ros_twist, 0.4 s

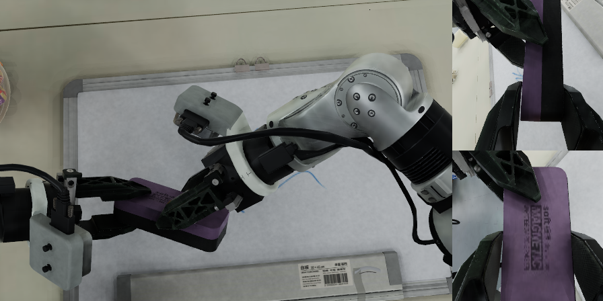R 227 71 111, -26 79 -55, 59 -32 -74, 49. L 232 110 106, 11 -90 -43, -72 22 -65, 28. Camera 96 29 672, 32 -2 -95, -6 -100 0

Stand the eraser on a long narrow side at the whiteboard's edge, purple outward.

right_twist: {linear: {x: -0.001, y: -0.003, z: -0.003}, angular: {x: -0.01, y: 0.01, z: 0.00}}
right_gripper: {position: 0.011}
left_twist: {linear: {x: 0.000, y: 0.002, z: 0.000}, angular: {x: 0.02, y: -0.01, z: 0.00}}
left_gripper: {position: 0.000}
